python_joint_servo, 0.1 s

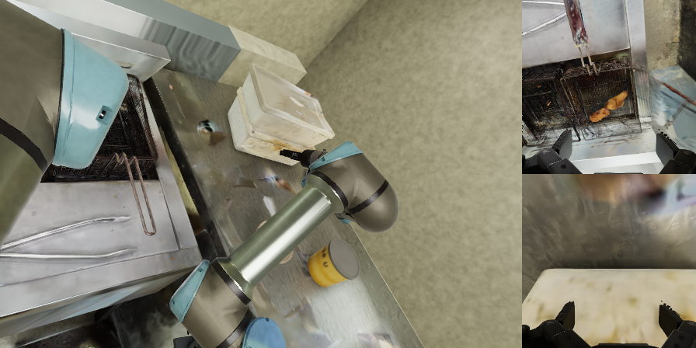R joints 38 -41 79 -159 -58 -41, 732 -727 75, 69 -1 -73, 1 100 0, 88. L joints 73 -126 112 -104 -82 -15, 380 311 418, 47 1 -88, -3 100 0, 88. Camera -49 207 776, 53 -61 -58, -23 -77 60
right.servo_j([0.666, -0.722, 1.374, -2.776, -1.015, -0.719])
right.gripper.move(0.088)
left.servo_j([1.278, -2.194, 1.963, -1.821, -1.434, -0.270])
left.gripper.move(0.088)

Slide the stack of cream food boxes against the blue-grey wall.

right.servo_j([0.684, -0.690, 1.301, -2.712, -0.993, -0.761])
